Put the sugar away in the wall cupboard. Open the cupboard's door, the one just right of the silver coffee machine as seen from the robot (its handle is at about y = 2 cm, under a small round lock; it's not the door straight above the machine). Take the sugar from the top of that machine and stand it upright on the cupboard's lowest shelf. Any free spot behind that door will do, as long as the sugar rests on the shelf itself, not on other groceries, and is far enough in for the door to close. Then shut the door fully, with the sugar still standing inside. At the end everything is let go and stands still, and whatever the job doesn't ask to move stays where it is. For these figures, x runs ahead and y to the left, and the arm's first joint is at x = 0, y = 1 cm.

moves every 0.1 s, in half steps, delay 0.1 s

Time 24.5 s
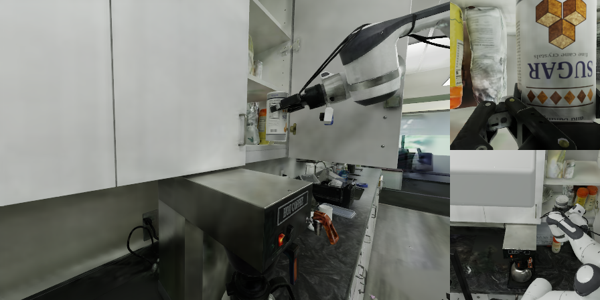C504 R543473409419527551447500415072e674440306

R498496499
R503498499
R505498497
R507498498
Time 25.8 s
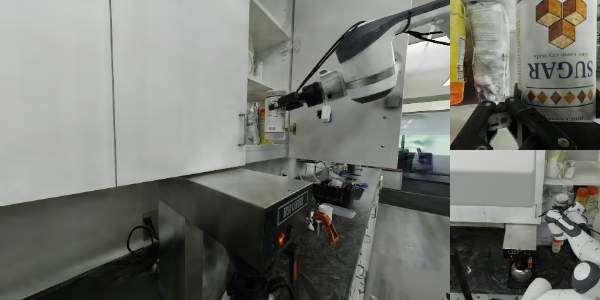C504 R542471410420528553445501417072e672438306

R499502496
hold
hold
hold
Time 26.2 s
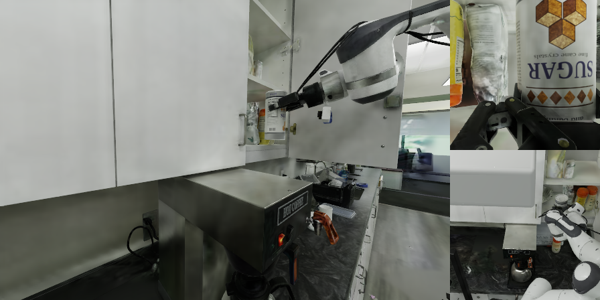C504 R542472409420528553445500416072e673439306

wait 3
R489500507
R479500514
R460502527
R441502540
R428504555
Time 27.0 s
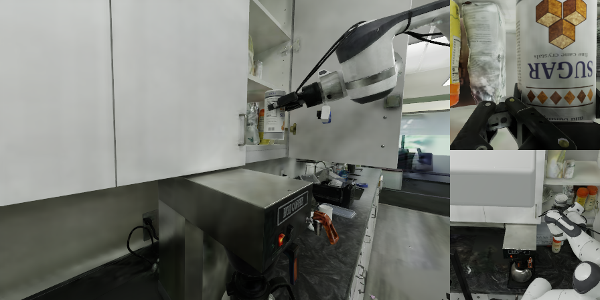C504 R540472409419527551446499416072e671439309

R420504565
R420504573
R421500576503506497490
R426498575506508496490
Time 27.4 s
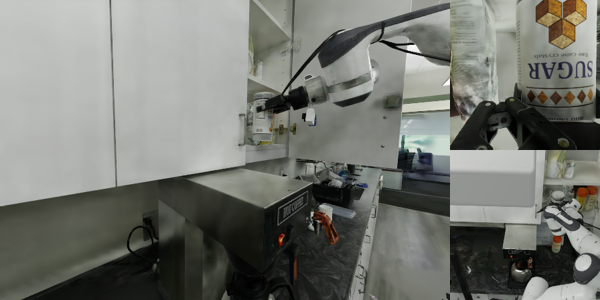C504 R528474415417527549449497414072e664441318

R428494574506508496490
R436492570508508496490
R441490565508508496490
R455496557508508494490
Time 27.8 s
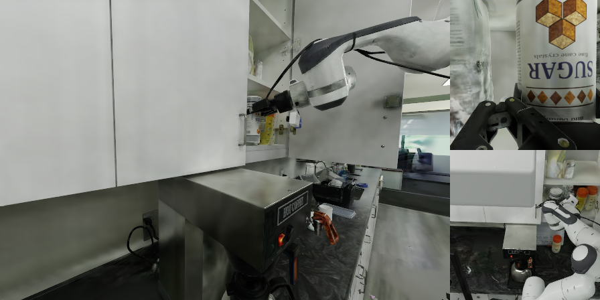C504 R520475421417527548449496414072e656442324

R465502550508508494490
R478508541508508494490
R487512534508508494490
R493510527510508495490
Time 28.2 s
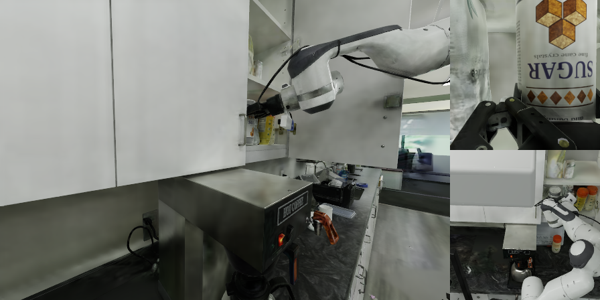C504 R515478425417528549448496415072e650443328

R495510523509508497490
R496510524508506496490
R497510522508506496490
R497510522508504496490
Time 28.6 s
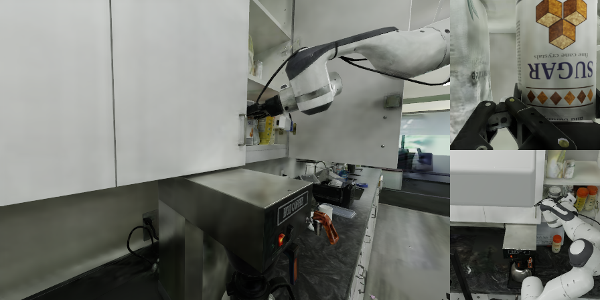C504 R514478425418528550447496415072e649444329

R497510522508504496490
R497510522508504496490
R497510522508504494490
R498510520506504496490
R500510515505504497490
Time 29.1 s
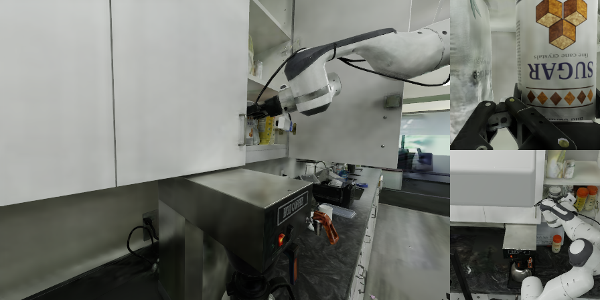C504 R514478426418527551447498415072e648444330

R503508509
R505508504
R504508501
R504508499
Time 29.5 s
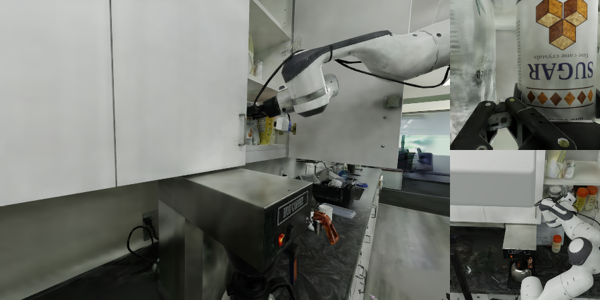C504 R513478428419526552446500416072e647444331

R504508499
R504506499499500497517
R504506499499500497517
R504504499499500497517
R503500497499500497511
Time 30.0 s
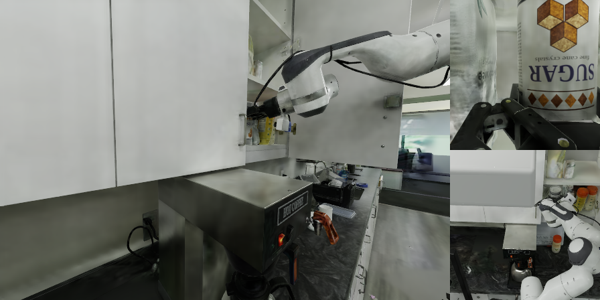C504 R514479428419527553445500416082e647444331

R507492483
R509486471
R527484460
R544482449
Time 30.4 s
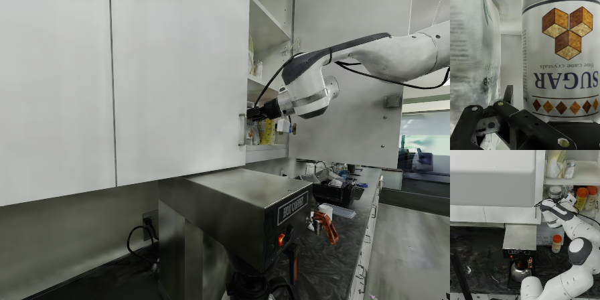C504 R515480429420527553445500417088e649444330

R570482432
R588482421
R610482405
R622484394
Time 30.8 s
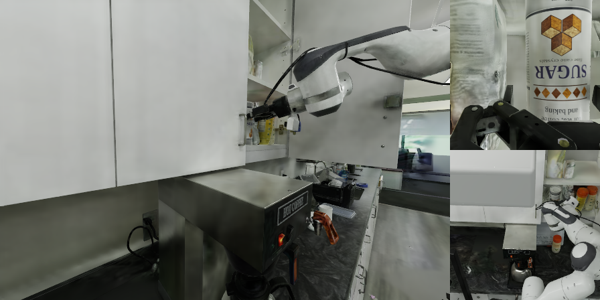C504 R526478423421527554444500417088e658443323

R628484377499492497460
R627486366497488497460
R620486349494480494460
R615486337490476491460
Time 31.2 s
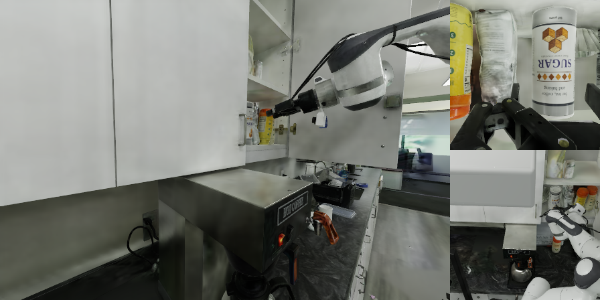C504 R544476413421528554444502417072e672441308

R610486327489474488460
R607488322488474484460
R605494322487472483460
R607498324485472482460e549562274
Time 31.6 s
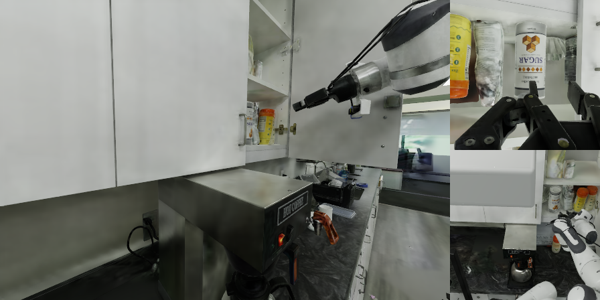C504 R562471394417534545454504411036e685441280

R609500329484472484469e542588291
R612498332485472487478
R614496335486470491487
R617494338488470492500
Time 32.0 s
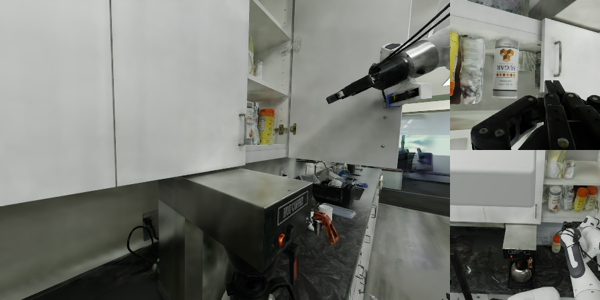C504 R584468373415543530468504405000e691452249

R621494352490468493500
R629492367492468491500
R641494400492468491500
R651496429492468491500
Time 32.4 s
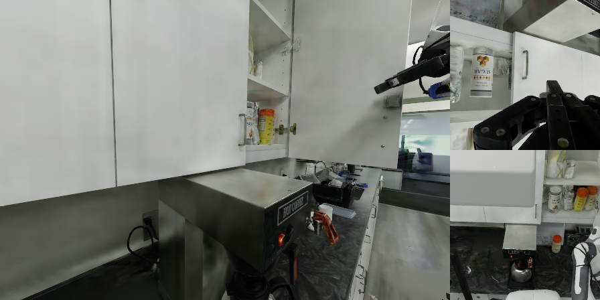C504 R604466355413546517482503402000e693465234

R655496470492472491500
R654496499492476493500
R649494527492478493500
R643492544492478493500
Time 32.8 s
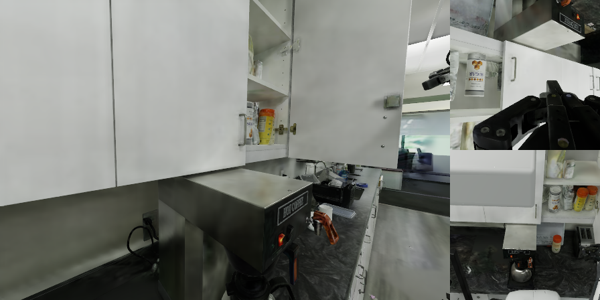C504 R630465354412546509491503400000e696470236

R635488562492480491500
R631480576493482489500
R619470587494486487500
R612460595494488487500
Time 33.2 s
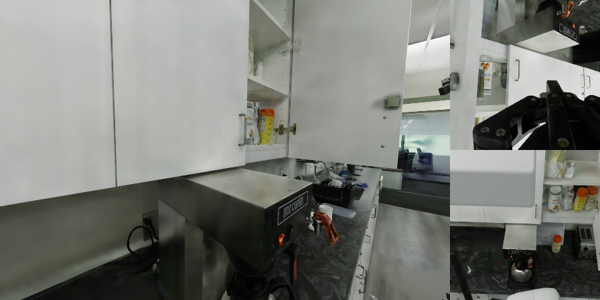C504 R650465365411545504497503400000e700470249

R592452599494490487500
R578444603494490487500
R543444596496490486500
R514444588496492486500
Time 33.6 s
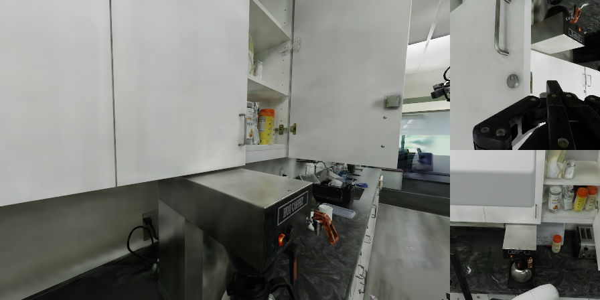C504 R664463382411545502499501400000e702467270

R469450576498492487500
R438454564498494487500
R416462545498494487500
R408466538497498489500
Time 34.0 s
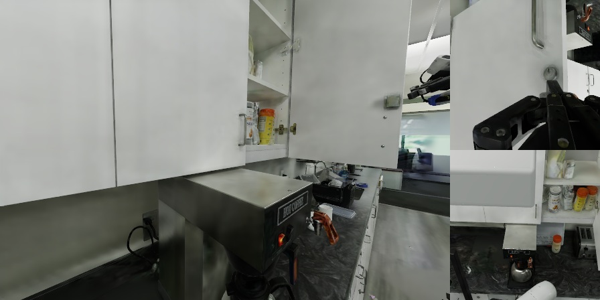C504 R659459398411546498503501400000e699464288

R421470523497500489500
R435472513495502490500
R457474497494502492500
R473476487494504492500
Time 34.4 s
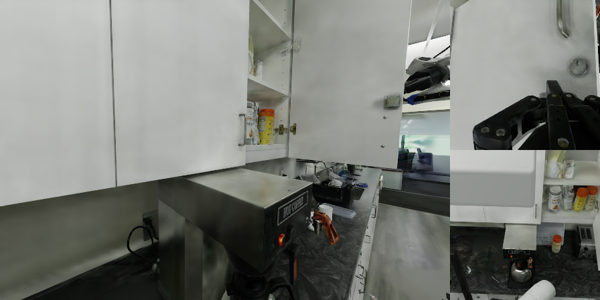C504 R650458404412547498504502400000e697462293

R483476482494504494500
R485476481494504494500
R484476478494504494500
R484476478494502494500
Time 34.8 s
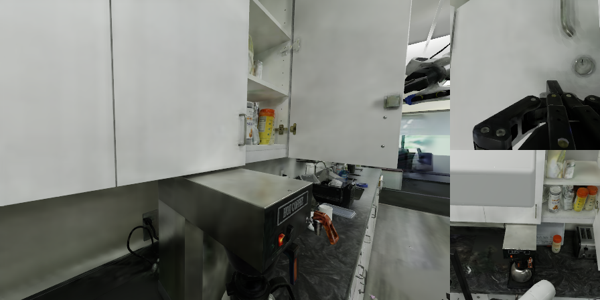C504 R650459405412548498503502400000e696461293

R484476478496502494500
R487478481
R492486487
R498494493
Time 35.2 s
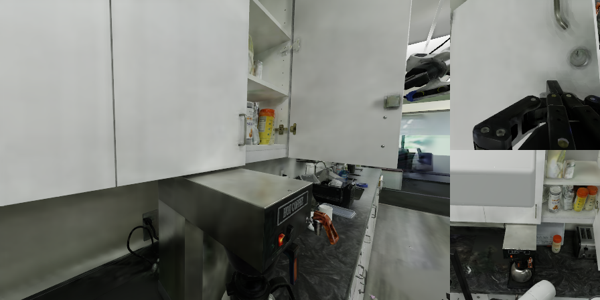C504 R648456402414550498502500400000e695458292

hold
hold
hold
hold
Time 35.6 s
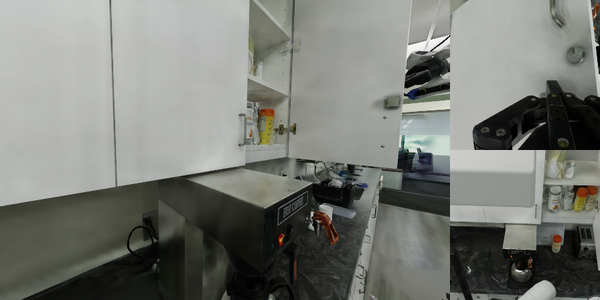C504 R648455402414551498502499400000e695457290

hold
hold
hold
hold
R497498503
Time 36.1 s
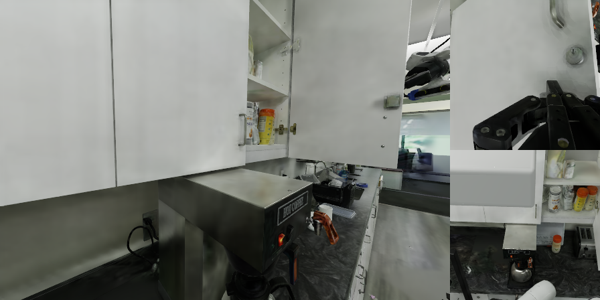C504 R648456401413550498502499400000e696458290

R495496503
R495496503
R497496501
hold
